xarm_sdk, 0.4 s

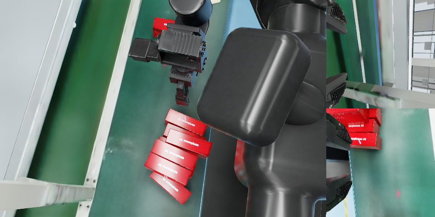R 169 -128 143, -14 2 -99, -11 -99 0, 53. L 374 339 279, 93 -24 -27, -25 -97 2, 82. Camera 183 174 994, 5 -26 -96, -98 -19 0
right.set_servo_cartesian([168.7, -127.8, 142.8, -179.9, 8.1, -6.3])
right.set_gripper_position(549)
left.set_servo_cartesian([373.6, 339.2, 279.0, 175.8, -74.3, -10.2])
left.set_gripper_position(850)

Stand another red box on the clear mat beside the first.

right.set_servo_cartesian([141.3, -72.9, 153.7, -179.7, 10.9, -7.6])
right.set_gripper_position(562)
